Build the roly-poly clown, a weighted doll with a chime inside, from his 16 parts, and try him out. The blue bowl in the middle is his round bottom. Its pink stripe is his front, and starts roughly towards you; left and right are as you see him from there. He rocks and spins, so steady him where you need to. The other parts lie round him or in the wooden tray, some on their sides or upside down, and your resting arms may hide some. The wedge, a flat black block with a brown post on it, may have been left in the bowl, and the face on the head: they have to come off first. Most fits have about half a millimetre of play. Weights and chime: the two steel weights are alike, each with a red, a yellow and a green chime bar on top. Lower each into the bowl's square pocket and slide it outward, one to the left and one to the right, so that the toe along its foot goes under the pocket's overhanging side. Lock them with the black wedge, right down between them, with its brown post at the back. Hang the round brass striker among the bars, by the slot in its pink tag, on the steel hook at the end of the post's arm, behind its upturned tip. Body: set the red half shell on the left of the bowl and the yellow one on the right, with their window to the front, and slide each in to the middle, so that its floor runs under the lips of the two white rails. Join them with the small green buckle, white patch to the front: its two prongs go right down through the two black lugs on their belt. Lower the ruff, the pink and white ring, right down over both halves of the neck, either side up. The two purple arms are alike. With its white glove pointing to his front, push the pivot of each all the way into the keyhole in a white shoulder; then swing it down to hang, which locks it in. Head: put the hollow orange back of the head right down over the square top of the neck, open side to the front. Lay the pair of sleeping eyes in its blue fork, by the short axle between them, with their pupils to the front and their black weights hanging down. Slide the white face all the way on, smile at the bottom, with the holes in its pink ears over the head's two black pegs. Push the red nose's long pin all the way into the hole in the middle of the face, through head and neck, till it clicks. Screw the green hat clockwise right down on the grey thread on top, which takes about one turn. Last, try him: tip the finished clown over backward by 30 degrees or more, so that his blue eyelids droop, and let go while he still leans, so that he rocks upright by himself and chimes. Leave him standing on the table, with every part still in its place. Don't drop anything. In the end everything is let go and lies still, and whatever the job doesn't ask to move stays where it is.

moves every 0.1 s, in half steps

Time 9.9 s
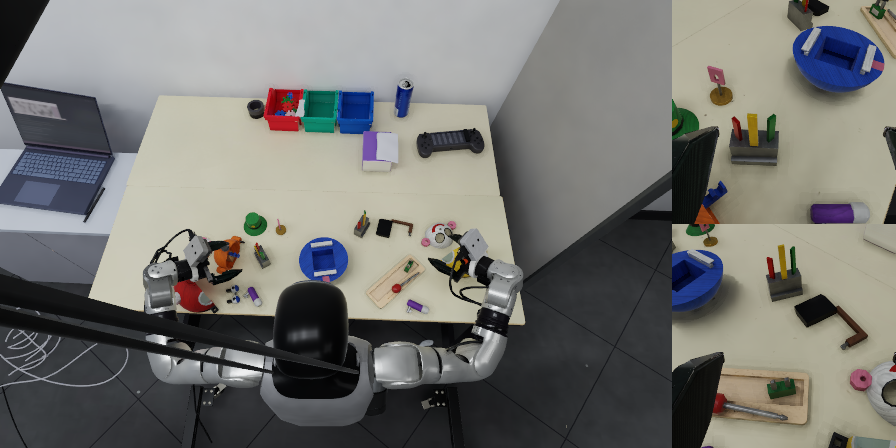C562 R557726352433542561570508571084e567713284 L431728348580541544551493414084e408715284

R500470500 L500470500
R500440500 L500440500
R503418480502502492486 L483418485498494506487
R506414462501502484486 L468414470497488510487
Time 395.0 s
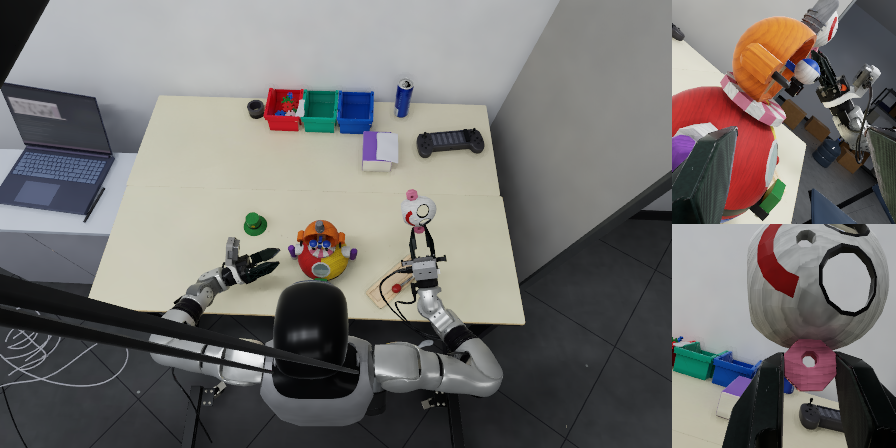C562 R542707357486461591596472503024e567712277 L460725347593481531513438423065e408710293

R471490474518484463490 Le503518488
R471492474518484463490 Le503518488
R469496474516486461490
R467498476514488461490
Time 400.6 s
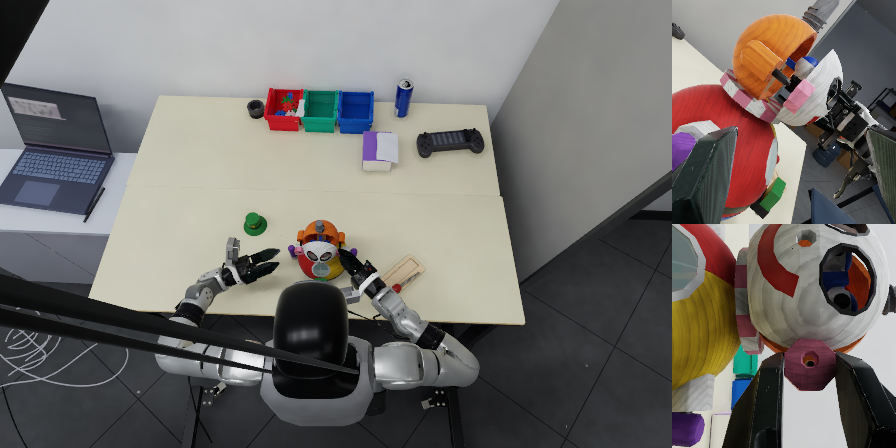C562 R496722348434499575503400501024e560725282 L460725346593481531513438423065e409716290

R502496504
R502496504500502498490
R502496504
R502498502
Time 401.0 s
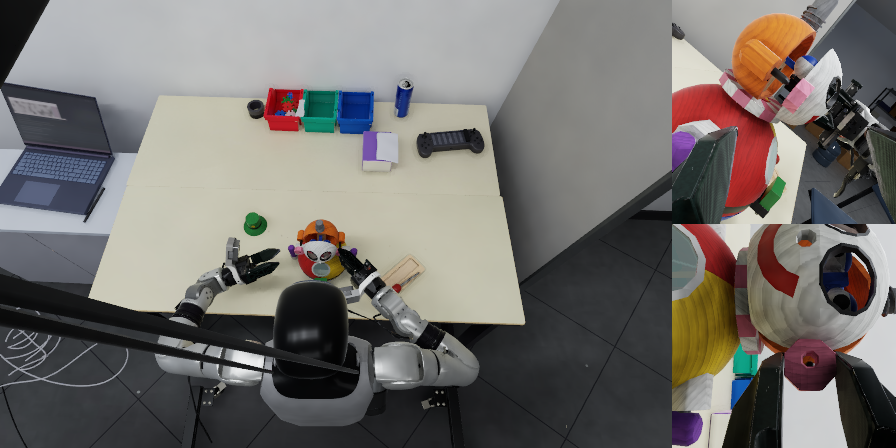C562 R495722349434500575502400501024e560725283 L460725346593481531513438423065e409716290

R502498506
R503498510
R503498512
R503500512
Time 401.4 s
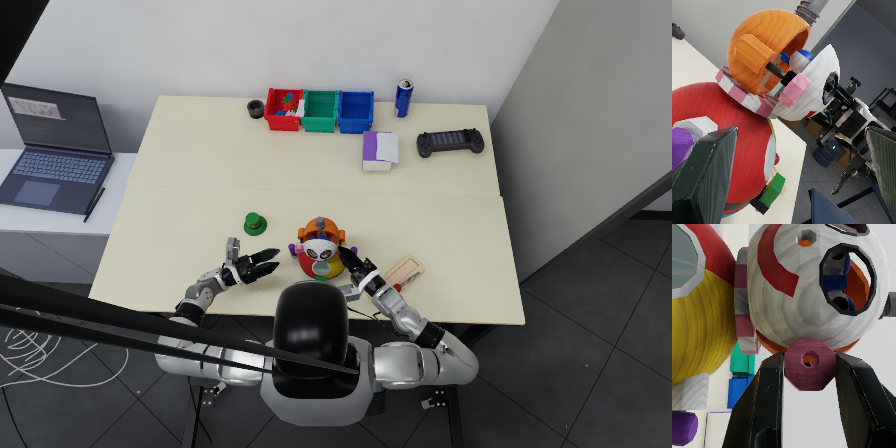C562 R496722350434499575501400500024e560725284 L460725346593481531513438423065e409716290

R503500512
R503502514
R503502514
R503504512
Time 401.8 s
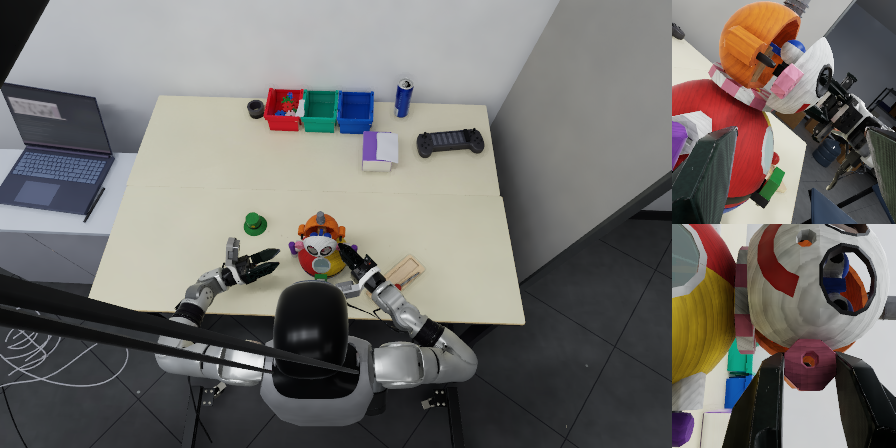C562 R496721352434499575501400499024e560725285 L460725346593481531513438423065e409716290

R503504512
R503504512
R503502510
R502502504
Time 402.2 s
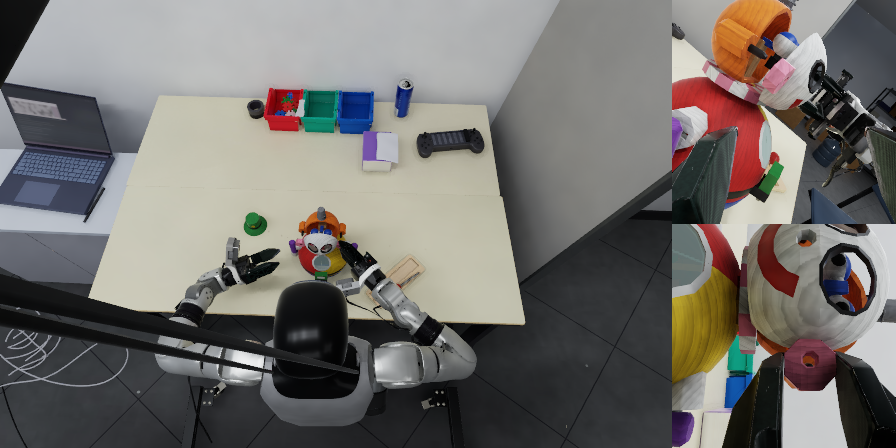C562 R496722354434499575501400499024e559725286 L460725346593481531513438423065e409716290

hold
hold
hold
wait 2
R500502494
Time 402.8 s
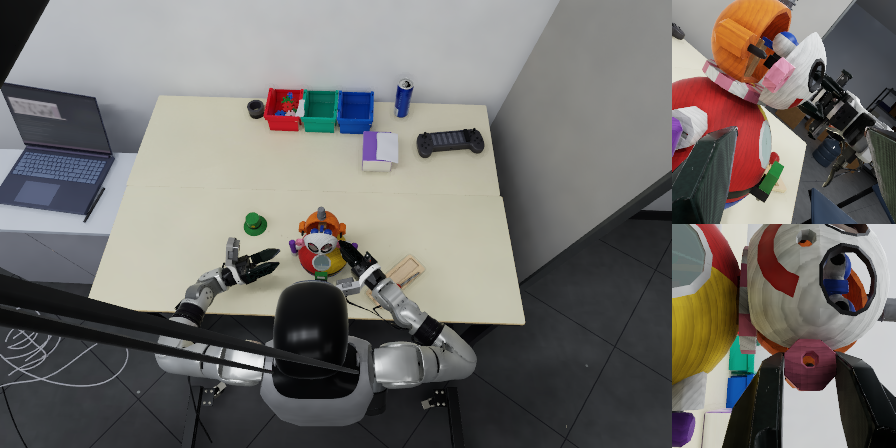C562 R496722354434499575502400500024e559725286 L460725346593481531513438423065e409716290

R499502486
R499500488
R499500488
R499498486
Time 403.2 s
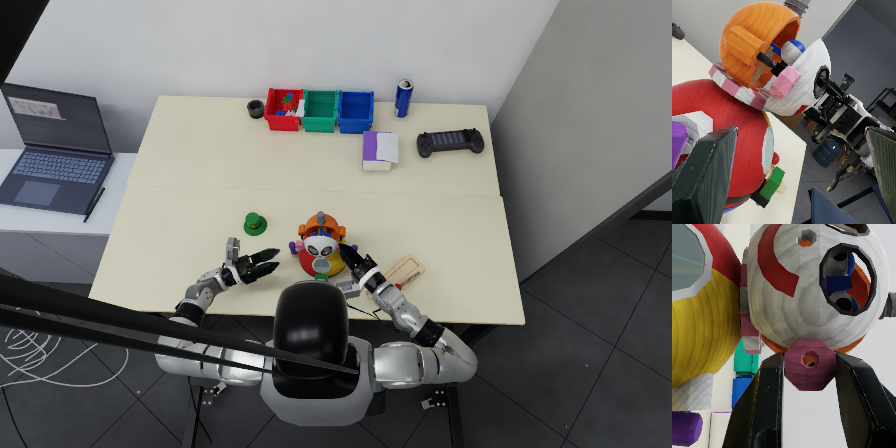C562 R496722351434500575503400502024e560725285 L460725346593481531513438423065e409716290

R499498484
R499498484
R499498484
R497498486
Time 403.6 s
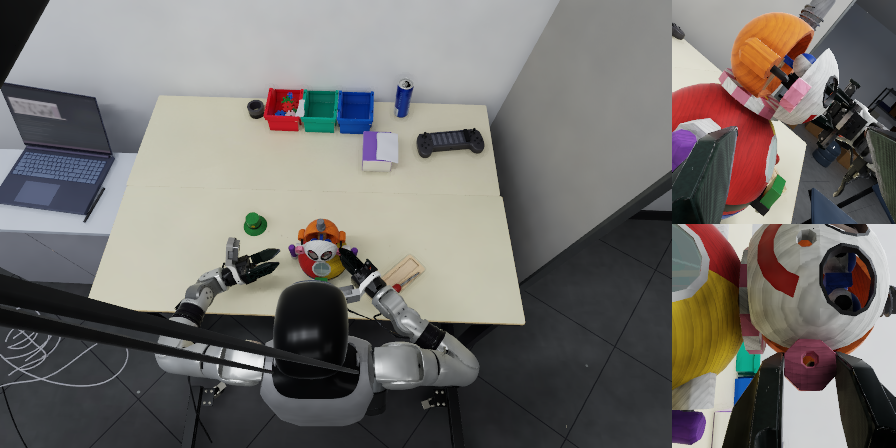C562 R496723349434500575502400502024e560725283 L460725346593481531513438423065e409716290

R498496492
R500496498
hold
hold
hold
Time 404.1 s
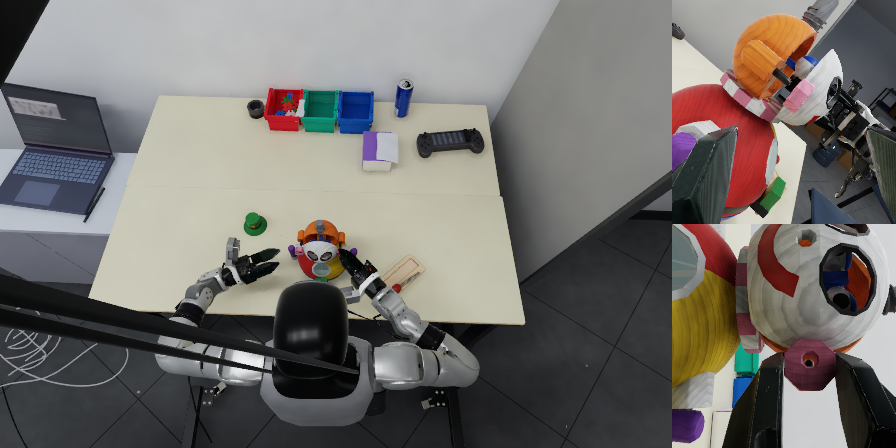C562 R496722348434500575502400502024e560725282 L460725346593481531513438423065e409716290

R500498502500500502490
R500498506
R500500506
R502500504
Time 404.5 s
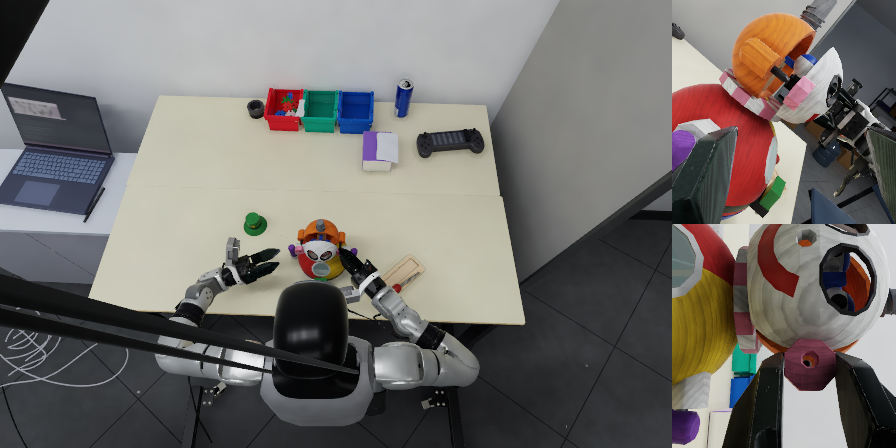C562 R496722349434499575502400501024e560725283 L460725346593481531513438423065e409716290

hold
hold
hold
hold
